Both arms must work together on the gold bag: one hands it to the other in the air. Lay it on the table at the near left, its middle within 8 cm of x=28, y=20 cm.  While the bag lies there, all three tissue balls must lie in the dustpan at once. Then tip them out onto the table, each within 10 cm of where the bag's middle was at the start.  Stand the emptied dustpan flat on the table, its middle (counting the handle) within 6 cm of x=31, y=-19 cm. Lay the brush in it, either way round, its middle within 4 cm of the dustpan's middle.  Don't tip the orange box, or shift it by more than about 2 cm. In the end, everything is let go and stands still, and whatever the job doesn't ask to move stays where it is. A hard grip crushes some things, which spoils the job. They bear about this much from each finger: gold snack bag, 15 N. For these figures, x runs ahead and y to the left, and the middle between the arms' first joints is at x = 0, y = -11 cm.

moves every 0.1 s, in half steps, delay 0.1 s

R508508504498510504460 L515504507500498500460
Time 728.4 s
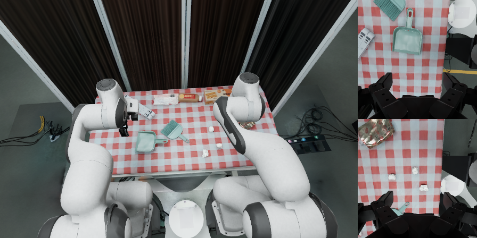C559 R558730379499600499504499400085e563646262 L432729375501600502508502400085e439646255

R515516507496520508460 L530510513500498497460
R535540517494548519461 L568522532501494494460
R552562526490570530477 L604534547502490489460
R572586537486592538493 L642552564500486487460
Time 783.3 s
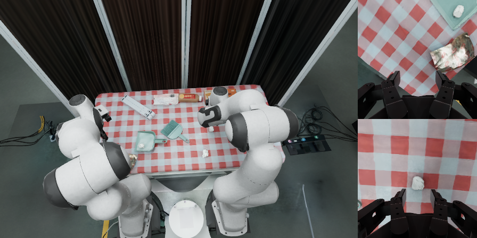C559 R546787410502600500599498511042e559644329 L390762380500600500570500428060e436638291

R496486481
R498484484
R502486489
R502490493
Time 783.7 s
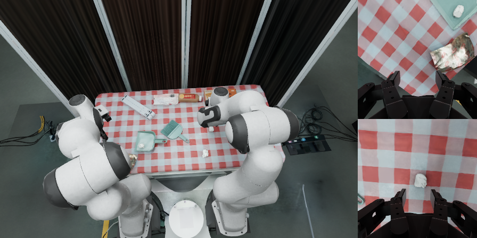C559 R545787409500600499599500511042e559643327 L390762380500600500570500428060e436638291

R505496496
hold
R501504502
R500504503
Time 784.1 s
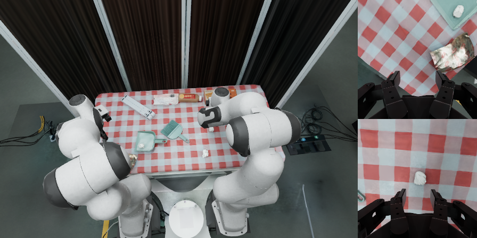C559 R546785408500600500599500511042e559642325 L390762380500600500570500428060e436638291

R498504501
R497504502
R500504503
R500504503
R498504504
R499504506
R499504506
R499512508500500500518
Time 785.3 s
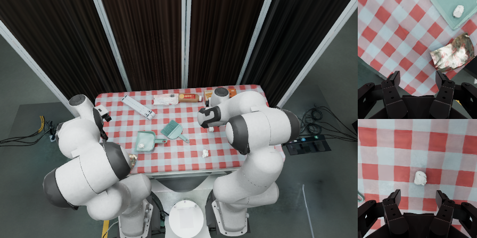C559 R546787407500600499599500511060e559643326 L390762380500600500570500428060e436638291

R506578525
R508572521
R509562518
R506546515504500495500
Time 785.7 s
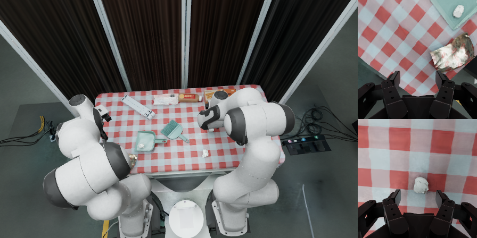C559 R546796409498600498599502511060e560647336 L390762380500600500570500428060e436638291

R505532514506500495500
R502518513506500495500
R501510512506500495500
R500504510506500495500
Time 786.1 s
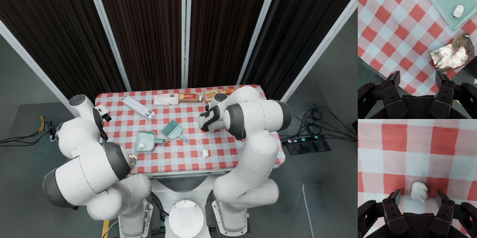C559 R546803409498600497599502511060e560650341 L390762380500600500570500428060e436638291

R501502512506500495500
R500502510506500495500
R502502509505500494500
R502502509505500494500
R500502507
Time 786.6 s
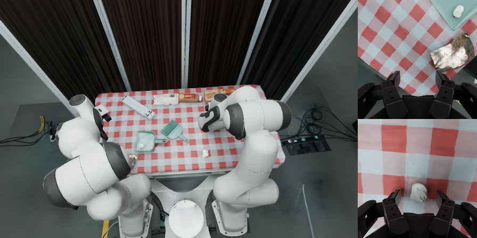C559 R546803410498600498599502511060e560651342 L390762380500600500570500428060e436638291

R498502504
hold
hold
hold
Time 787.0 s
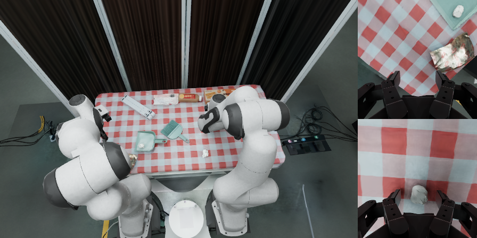C559 R546803411501600500599499511060e559651342 L390763380500600500570500428060e436638291

hold
hold
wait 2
R500498500500500500460
R500498500500500500460
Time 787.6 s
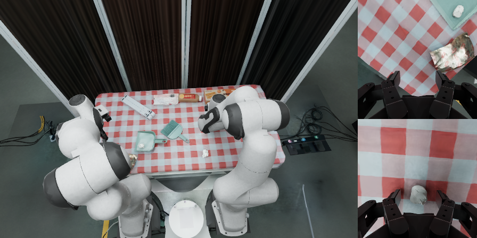C559 R546803411501600500599499511060e559651342 L390762380500600500570500428060e436638291

R500498500500500500460
R500498500500500500460
R500498500500500500473
R499498498500500500476
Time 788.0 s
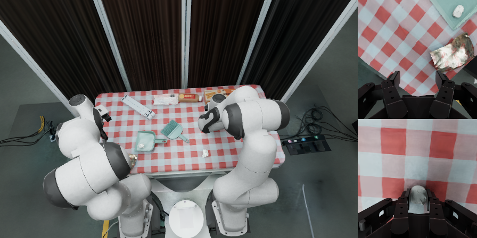C559 R546803411501600500599499511025e559651342 L390762380500600500570500428060e436638291

R499488498500500500476
R496478498500500500476
R492452499
R486424495
R464406489
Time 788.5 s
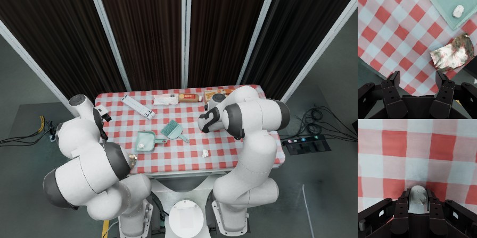C559 R546802412501600501599499512025e559650341 L390762380500600500570500428060e436638291

R445398483
R404418474
R371442466
R339468460495502504490
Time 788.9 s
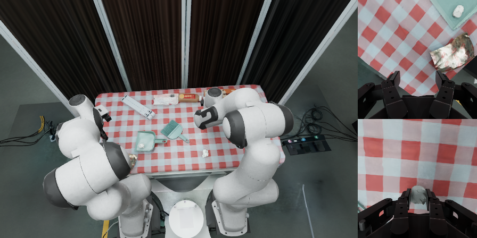C559 R538790412502600502599498512025e557646333 L390762380500600500570500428060e436638291

R321486460494502505490
R317494464494502505490
R319500470495502504490
R321506476494502502490
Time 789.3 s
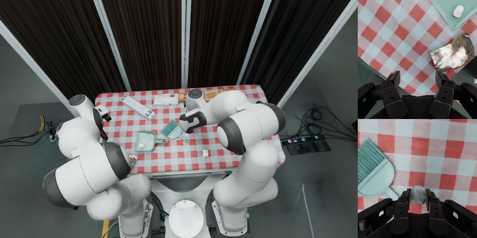C559 R515787408501600502599499512025e552645330 L390762380500600500570500428060e436638291

R322510477493502500490
R323512482494502499490
R322512485
R320512486
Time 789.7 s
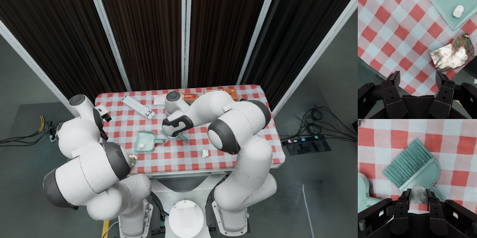C559 R484786403499600502599500511025e543649334 L390762380500600500570500428060e436638291

R319512484
R325514485
R330516486
R358528490
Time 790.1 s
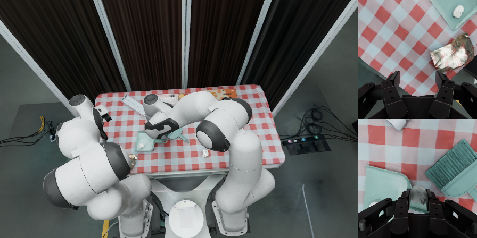C559 R461787400499600502599501511025e534654338 L390762380500600500570500428060e436638291

R385540496
R426558500
R454568504
R476566505
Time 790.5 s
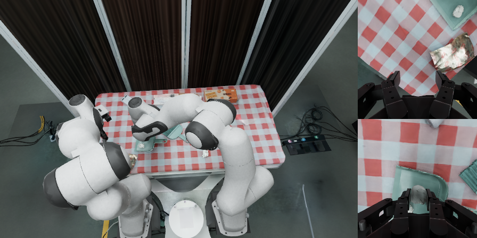C559 R442791398499600501599501511025e524663343 L390762380500600500570500428060e436638291

R485558506
R486540505
R486528505
R487514502
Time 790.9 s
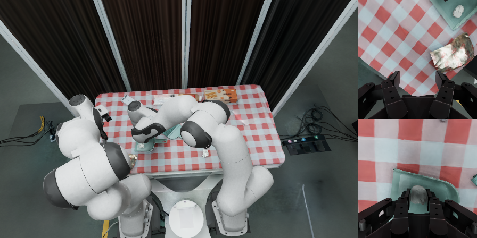C559 R440801398501600500599499511025e520669347 L390762380500600500570500428060e436638291

R488506501
R488502501
R491502502
R491502502
R491502502
R491502502
R491502502
R491502502
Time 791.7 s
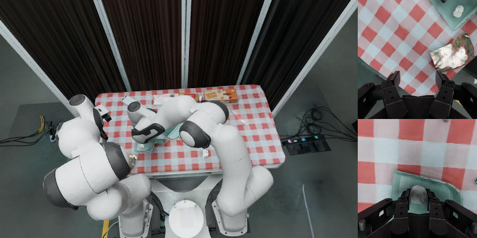C559 R439803398501600500599499511025e519671348 L390762380500600500570500428060e436638291

R493502500
R497502500
hold
hold
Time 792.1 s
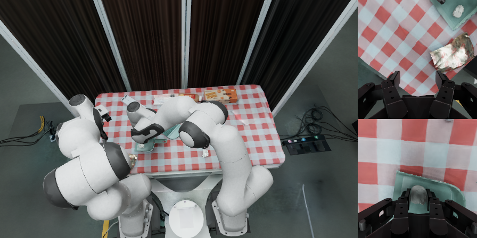C559 R438803398500600500599500511025e519671348 L390762380500600500570500428060e436638291

hold
R502500499498500501514
R502500499498500501514
R502490499498500501514
R502480499498500501508
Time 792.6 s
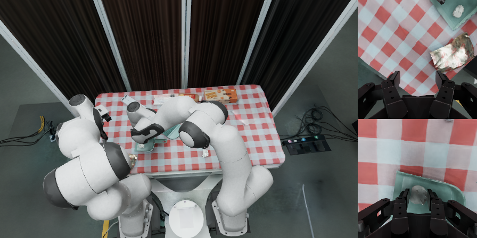C559 R438803398500600500599500511031e519671348 L390762380500600500570500428060e436638291

R502450499
R502424499
R523402491
R547388480493500498500
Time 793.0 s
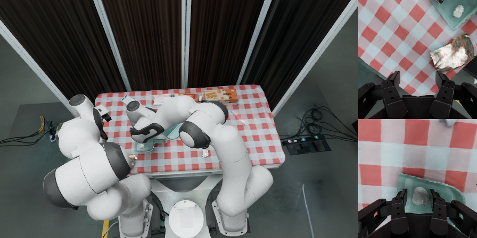C559 R437801400499600501599500511039e519671347 L390762380500600500570500428060e436638291

R594398463488502497500
R635416447483502497500
R674436436479500498500
R697450427478500497500
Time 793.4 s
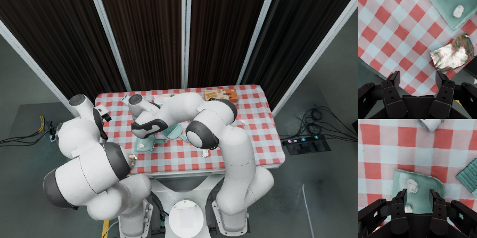C559 R442789400499600500600501509039e525662344 L390762380500600500570500428060e436638291

R705456421478502497500
R704458419480502497500
R700464417482502499500
R699468415482502499500
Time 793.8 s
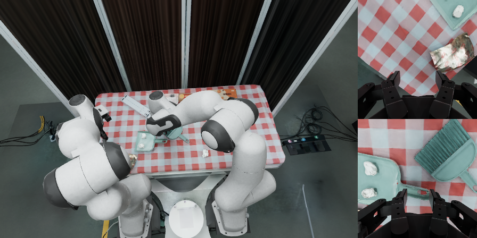C559 R471784393500599489600500507039e539651335 L390762380500600500570500428060e436638291

R696480415482502499500
R696488415482502499500
R693496417482502499500
R691500419482502499500
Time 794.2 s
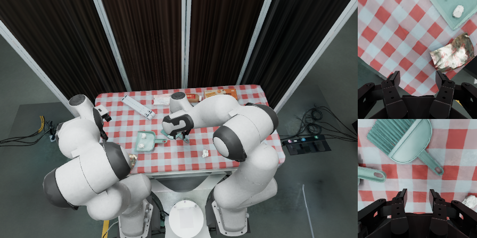C559 R498784385501598481600500505039e548644325 L390762380500600500570500428060e436638291

R679500423482502499500
R664498426483504500500
R627494436487502502500
R591492445488502504500
